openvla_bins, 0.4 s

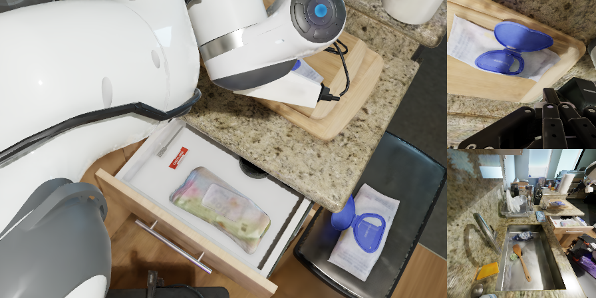R 75 -195 820, -10 -12 99, -98 -18 -12, 0. Camera 846, 8 -47 -88

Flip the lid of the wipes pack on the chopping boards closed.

130 180 189 129 127 128 1
